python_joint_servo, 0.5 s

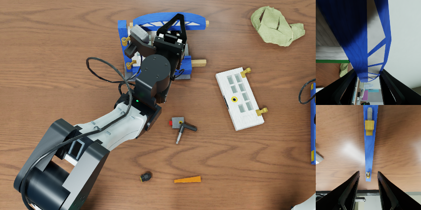R joints -26 117 84 -67 3 -18, 295 -411 66, -17 3 -98, -15 -99 0, 38. L joints -35 108 57 51 -15 -90, 472 -12 248, 95 -31 0, -1 -1 100, 43. Camera 34 36 901, 34 0 -94, 0 -100 0
right.servo_j([-0.458, 2.036, 1.461, -1.165, 0.054, -0.321])
right.gripper.move(0.038)
left.servo_j([-0.610, 1.877, 0.990, 0.896, -0.270, -1.571])
left.gripper.move(0.043)

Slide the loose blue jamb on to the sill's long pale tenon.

left.servo_j([-0.608, 1.863, 0.985, 0.887, -0.278, -1.578])
left.gripper.move(0.000)
